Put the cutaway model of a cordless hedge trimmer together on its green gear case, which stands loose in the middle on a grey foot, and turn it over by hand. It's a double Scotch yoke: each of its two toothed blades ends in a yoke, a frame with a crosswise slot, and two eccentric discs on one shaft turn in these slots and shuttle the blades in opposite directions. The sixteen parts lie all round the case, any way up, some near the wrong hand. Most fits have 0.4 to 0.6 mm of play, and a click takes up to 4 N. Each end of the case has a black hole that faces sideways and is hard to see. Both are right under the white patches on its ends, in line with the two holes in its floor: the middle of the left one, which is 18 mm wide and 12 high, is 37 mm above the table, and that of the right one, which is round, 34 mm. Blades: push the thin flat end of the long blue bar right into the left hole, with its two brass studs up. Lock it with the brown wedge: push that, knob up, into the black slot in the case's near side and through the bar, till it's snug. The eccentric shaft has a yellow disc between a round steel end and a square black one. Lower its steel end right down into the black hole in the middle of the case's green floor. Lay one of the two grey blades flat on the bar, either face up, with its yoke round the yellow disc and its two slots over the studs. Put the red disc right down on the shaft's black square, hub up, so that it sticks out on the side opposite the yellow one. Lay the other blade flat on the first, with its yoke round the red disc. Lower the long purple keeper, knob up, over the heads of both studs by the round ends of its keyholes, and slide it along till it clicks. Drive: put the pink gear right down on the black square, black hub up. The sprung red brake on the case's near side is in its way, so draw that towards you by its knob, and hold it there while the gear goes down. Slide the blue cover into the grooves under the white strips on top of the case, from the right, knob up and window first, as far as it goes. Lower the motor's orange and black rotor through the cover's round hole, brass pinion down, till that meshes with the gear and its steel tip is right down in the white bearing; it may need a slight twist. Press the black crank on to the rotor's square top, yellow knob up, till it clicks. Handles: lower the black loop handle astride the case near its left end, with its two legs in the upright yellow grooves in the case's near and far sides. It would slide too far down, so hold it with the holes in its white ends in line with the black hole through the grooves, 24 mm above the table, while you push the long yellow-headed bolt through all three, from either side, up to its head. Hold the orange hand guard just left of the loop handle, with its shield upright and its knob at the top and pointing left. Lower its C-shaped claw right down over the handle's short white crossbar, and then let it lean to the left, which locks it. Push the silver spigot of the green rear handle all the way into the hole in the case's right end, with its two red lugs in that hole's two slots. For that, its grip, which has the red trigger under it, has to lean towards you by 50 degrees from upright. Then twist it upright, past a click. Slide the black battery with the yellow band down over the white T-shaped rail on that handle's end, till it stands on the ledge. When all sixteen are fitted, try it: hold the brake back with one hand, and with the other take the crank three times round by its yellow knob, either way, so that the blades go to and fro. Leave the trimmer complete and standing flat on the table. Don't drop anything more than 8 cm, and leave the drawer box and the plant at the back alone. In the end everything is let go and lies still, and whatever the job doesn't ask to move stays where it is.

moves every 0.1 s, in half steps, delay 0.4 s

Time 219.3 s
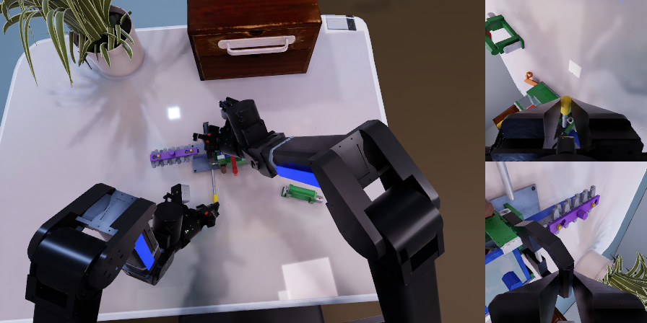C572 R470653317432561540430430488014 L480681279553561559431571488014

hold
hold
hold
L497498500
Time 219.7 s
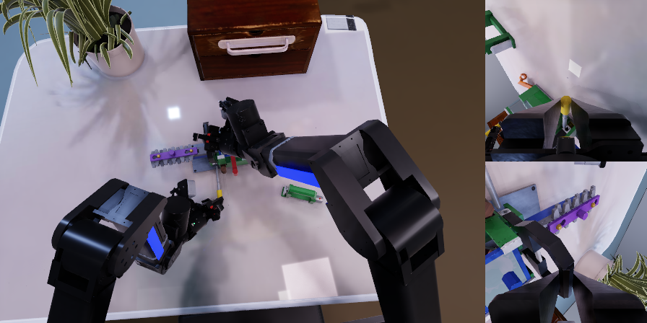C572 R470653317432561540430430488014 L481684282553561559431571488014

L496498498500496500490
hold
L501496501
L504496502
L504496502
L501496501
hold
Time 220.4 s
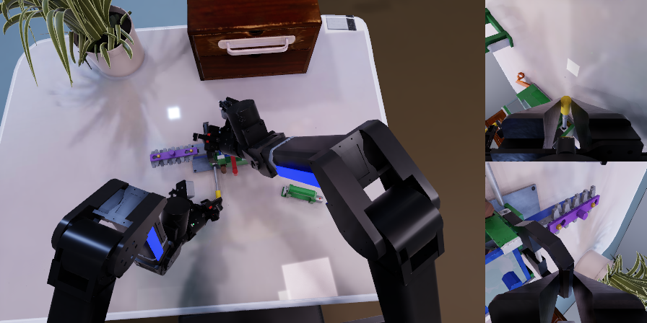C572 R470653317432561540430430488014 L480684281551562559431571486014

hold
L503498503
L503498506
L500498508
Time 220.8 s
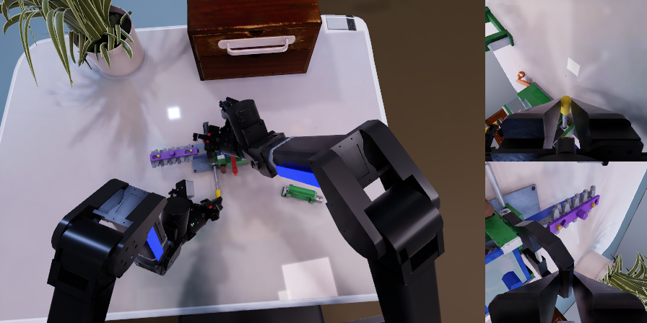C572 R470653317432561540430430488014 L480684282551561560431571486014

L498500507
L498502504
L500502506
L498502507
L497502508
L496502507
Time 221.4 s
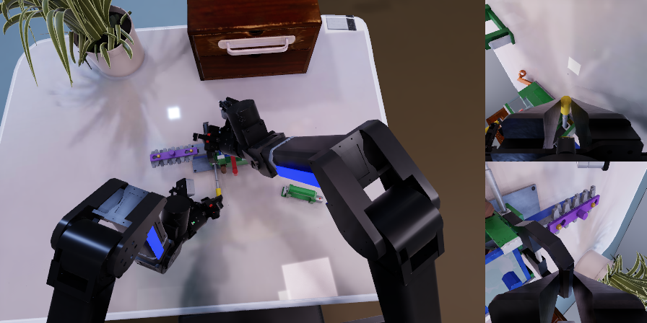C572 R470653317432561540430430488014 L480684283551561560431571487014

L495500510
L495500510
L497498511
L498498510
